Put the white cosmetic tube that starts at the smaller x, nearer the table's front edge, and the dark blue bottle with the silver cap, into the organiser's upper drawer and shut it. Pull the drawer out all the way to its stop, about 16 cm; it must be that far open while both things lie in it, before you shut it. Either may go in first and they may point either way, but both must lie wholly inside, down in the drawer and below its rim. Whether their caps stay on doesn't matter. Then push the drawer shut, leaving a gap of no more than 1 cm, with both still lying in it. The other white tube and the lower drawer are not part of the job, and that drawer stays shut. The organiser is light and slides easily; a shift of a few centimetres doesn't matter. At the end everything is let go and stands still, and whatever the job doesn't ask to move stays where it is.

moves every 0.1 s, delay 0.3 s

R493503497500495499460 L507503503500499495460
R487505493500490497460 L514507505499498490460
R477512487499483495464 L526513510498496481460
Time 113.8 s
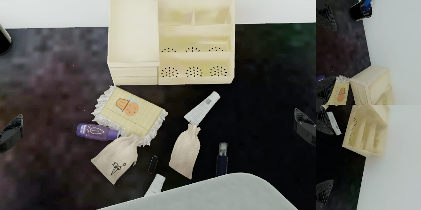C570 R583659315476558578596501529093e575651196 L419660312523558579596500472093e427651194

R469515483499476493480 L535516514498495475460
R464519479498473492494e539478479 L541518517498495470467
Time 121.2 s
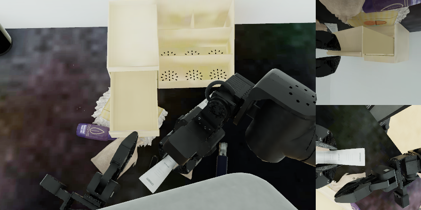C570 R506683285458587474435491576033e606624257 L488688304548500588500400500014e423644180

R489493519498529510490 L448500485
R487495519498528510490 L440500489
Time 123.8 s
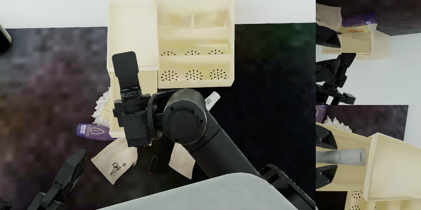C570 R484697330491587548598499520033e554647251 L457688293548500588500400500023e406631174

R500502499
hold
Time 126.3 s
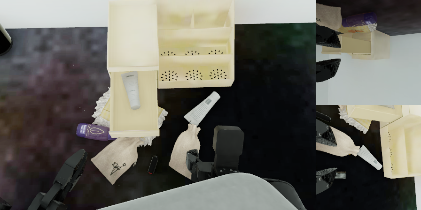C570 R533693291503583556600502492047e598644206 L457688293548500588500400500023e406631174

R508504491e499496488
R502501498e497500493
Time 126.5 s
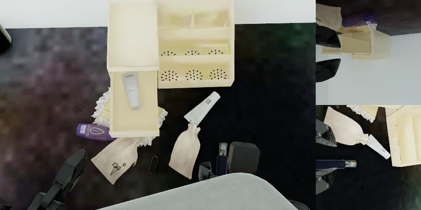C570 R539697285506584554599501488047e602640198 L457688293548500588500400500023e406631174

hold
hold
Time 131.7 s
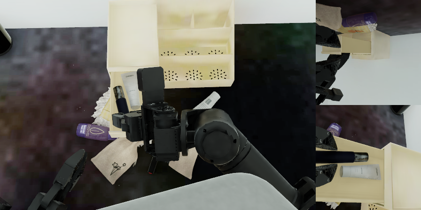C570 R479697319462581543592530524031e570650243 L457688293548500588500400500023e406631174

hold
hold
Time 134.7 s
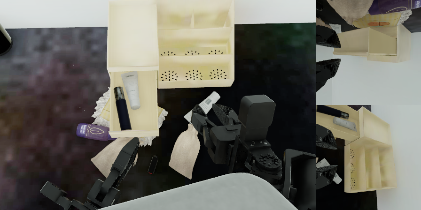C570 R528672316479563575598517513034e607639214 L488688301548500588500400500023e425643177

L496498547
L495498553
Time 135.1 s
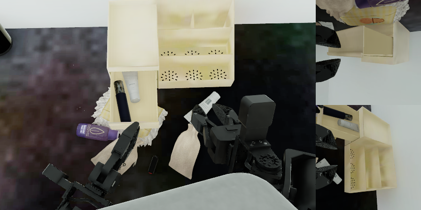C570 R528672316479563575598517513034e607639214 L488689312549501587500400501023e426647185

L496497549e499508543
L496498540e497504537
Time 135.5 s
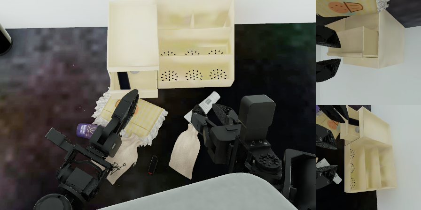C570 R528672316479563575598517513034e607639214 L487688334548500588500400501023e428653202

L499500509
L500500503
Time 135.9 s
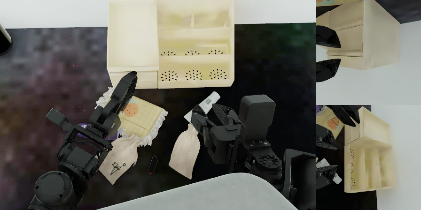C570 R528672316479563575598517513034e607639214 L486688344548500588500400500023e428654212

L497500492
L495499483
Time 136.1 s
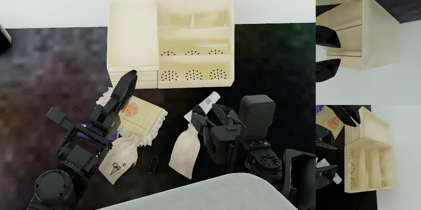C570 R528672316479563575598517513034e607639214 L486688344548500588500400500023e428654212

L485496471
L477492464
L466487462
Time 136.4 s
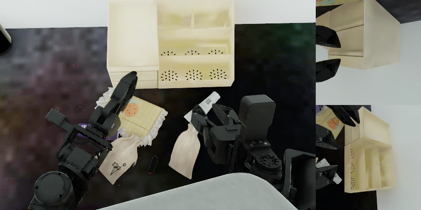C570 R528672316479563575598517513034e607639214 L486688342548500587500400500023e427654210

L459481464
L460480469
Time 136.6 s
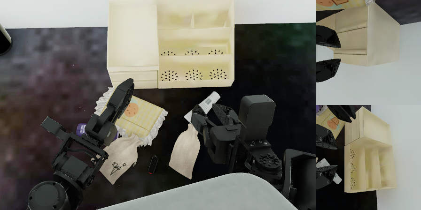C570 R528672316479563575598517513034e607639214 L483687336548500587500400500023e424652205

L465482473
L476487481
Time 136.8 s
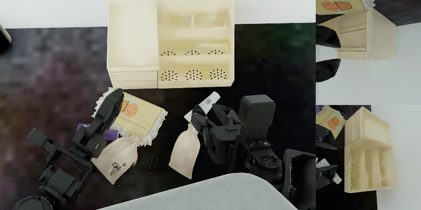C570 R528672316479563575598517513034e607639214 L476684329548500588499400500023e419649197

L484492487
L493495493
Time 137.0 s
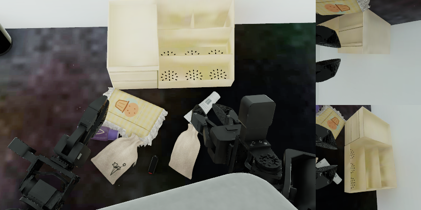C570 R528672316479563575598517513034e607639214 L468680323548500588500400500023e413645191

L497498498
L499498500
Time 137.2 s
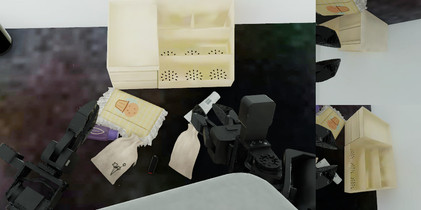C570 R528672316479563575598517513034e607639214 L464678319548500588500400500023e410641188

hold
hold
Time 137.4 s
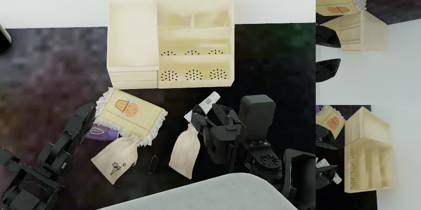C570 R528672316479563575598517513034e607639214 L463677318548500588500400500023e409640187

hold
hold
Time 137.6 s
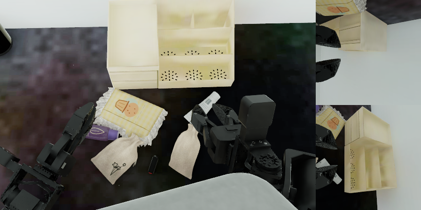C570 R528672316479563575598517513034e607639214 L463677318548500588500400500023e409640187

hold
hold
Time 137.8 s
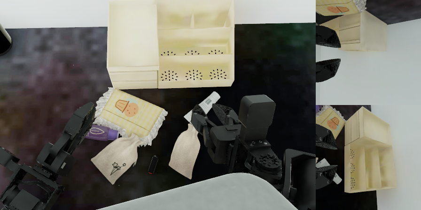C570 R528672316479563575598517513034e607639214 L462677318548500588500400500023e409640187

hold
hold
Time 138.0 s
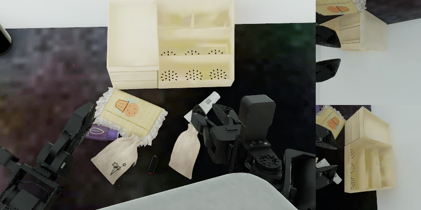C570 R528672316479563575598517513034e607639214 L462677318548500588500400500023e408640187

hold
hold
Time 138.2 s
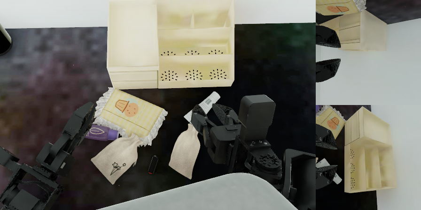C570 R528672316479563575598517513034e607639214 L462677318548500588500400500023e408640187

hold
hold
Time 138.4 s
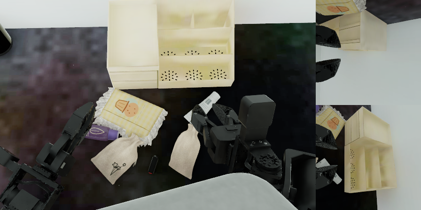C570 R528672316479563575598517513034e607639214 L462677318548500588500400500023e408640187

hold
hold
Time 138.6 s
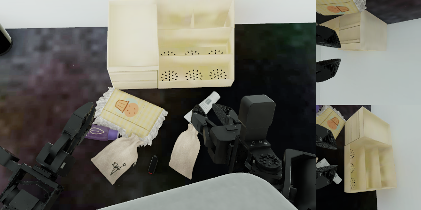C570 R528672316479563575598517513034e607639214 L462677318548500588500400500023e408640187

done
